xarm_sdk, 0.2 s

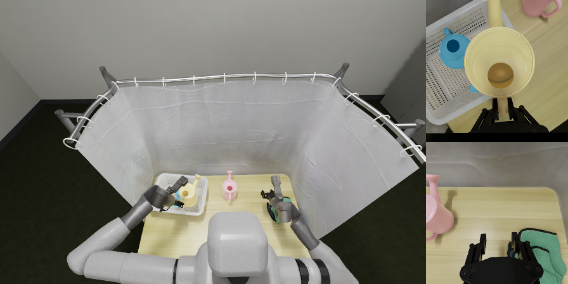R 449 -234 191, 74 6 -67, 8 -100 0, 45. L 361 268 235, 32 -20 -93, -52 -86 1, 15. Camera -95 60 1265, 66 2 -75, 1 -100 -2
right.set_servo_cartesian([448.9, -233.9, 190.5, -179.7, -47.8, 4.5])
right.set_gripper_position(526)
left.set_servo_cartesian([361.1, 268.4, 235.2, 179.6, -22.2, -30.9])
left.set_gripper_position(176)

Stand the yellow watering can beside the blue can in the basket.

right.set_servo_cartesian([448.9, -233.8, 190.5, -179.7, -47.9, 4.4])
right.set_gripper_position(529)
left.set_servo_cartesian([372.7, 249.3, 235.3, 179.6, -22.2, -20.4])
left.set_gripper_position(0)
